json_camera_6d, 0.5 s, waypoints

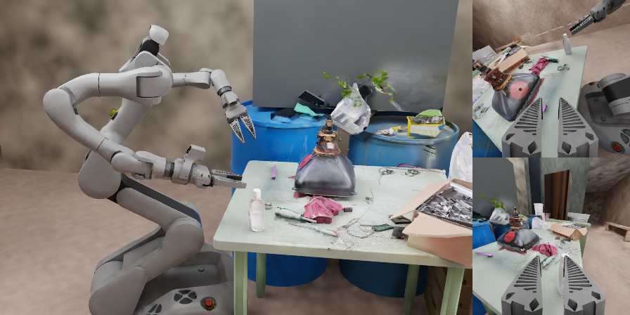R 13 83 1681, 95 18 26, 20 32 -93, 60. L 54 -83 2111, 41 83 -38, -91 41 -7, 42. Base. Camera 827, 0 -94 -34
{"right": {"position": [0.013, 0.083, 1.681], "rotation": [0.247, -0.932, -0.265, 0.196, 0.316, -0.928], "gripper": 0.060}, "left": {"position": [0.054, -0.083, 2.111], "rotation": [-0.097, -0.377, -0.921, -0.909, 0.411, -0.073], "gripper": 0.042}, "base": [0.000, 0.000, 0.000]}

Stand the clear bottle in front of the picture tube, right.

{"right": {"position": [-0.002, 0.092, 1.641], "rotation": [0.233, -0.920, -0.317, 0.081, 0.343, -0.936], "gripper": 0.062}, "left": {"position": [0.055, -0.083, 2.112], "rotation": [-0.094, -0.379, -0.921, -0.910, 0.408, -0.075], "gripper": 0.044}, "base": [0.000, 0.000, 0.000]}
